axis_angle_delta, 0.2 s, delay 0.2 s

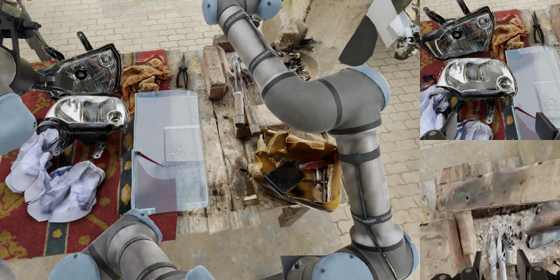R 852 -116 176, 14 0 -99, 1 -100 0, 41. L 377 363 429, 49 0 -87, -2 -100 -1, 88. Camera -38 17 923, 50 -2 -87, -1 -100 2

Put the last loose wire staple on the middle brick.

done
